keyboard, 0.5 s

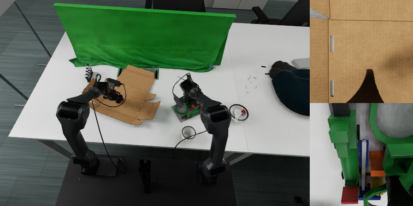R 245 874 553, 32 94 15, -42 0 91, 18. L -227 891 575, 11 95 29, 93 0 -36, 60. Camera 934, 2 85 52, 100 -2 0

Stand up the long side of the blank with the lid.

R> a1 r6 s1 z14 L> x1
